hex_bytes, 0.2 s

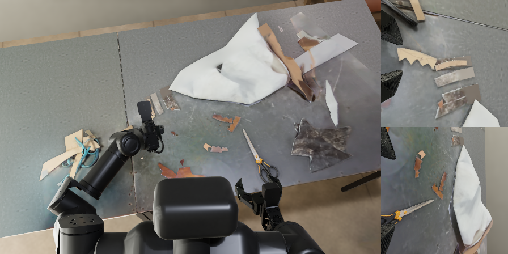R 230 1145 280, -11 56 82, 99 0 14, 95. L -165 1251 498, -10 88 47, 98 0 21, 44. Camera 1297, 0 93 38, 100 0 0

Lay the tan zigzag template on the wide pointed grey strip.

8008008008008008000007BC7DD7EF7FA7DA81387F
